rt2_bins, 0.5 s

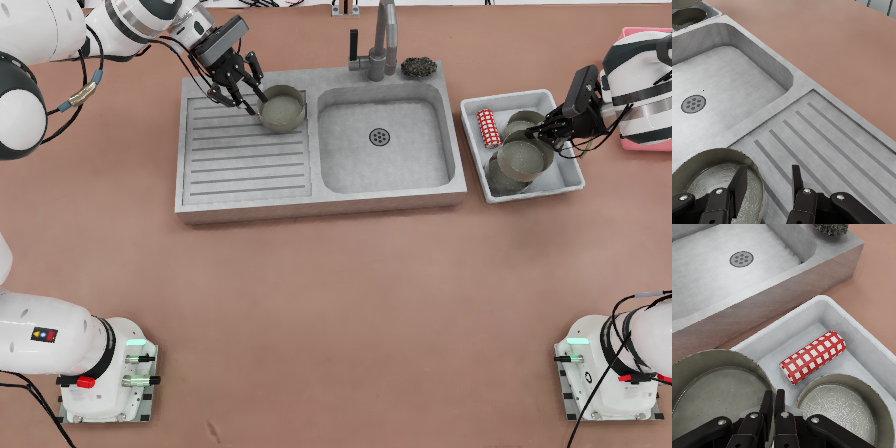R 479 -417 128, 27 54 -79, 89 -45 0, 7. L 522 216 187, -43 -56 -71, -80 60 1, 41. Camera -99 33 1037, 36 1 -93, 0 -100 -1

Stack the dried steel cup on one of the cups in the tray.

0 128 127 127 128 129 128 254 138 139 124 127 128 127 138
